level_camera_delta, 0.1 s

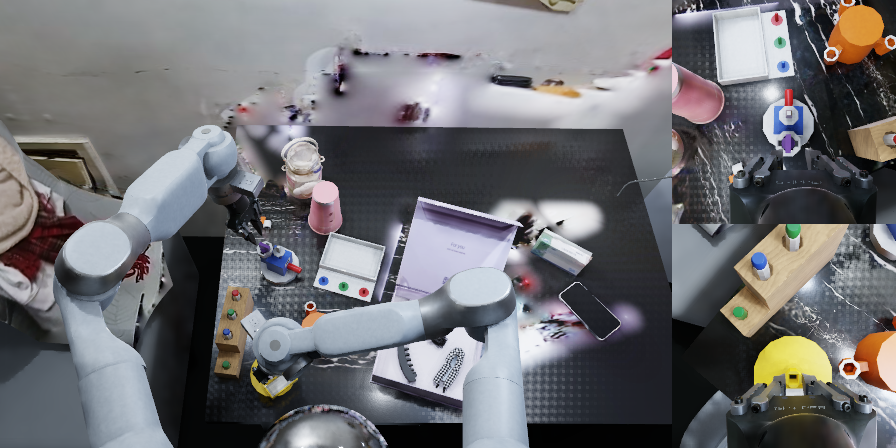R -122 1277 345, -12 99 12, 77 2 64, 19. L -168 1209 640, 22 97 -9, -41 1 -91, 27. Camera 1344, 1 87 49, 100 -1 0

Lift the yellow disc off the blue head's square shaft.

R501519492497502496481 L500500500500500500501
